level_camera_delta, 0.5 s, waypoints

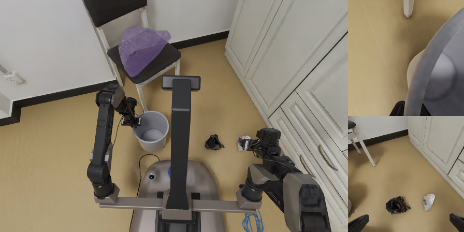R 362 833 335, 2 77 64, 99 5 -10, 96. L -251 1105 534, 5 100 0, 100 -5 -4, 12. Camera 1347, 0 87 49, 100 0 0

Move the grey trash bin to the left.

R531626599434530513500 L339502502501499500488
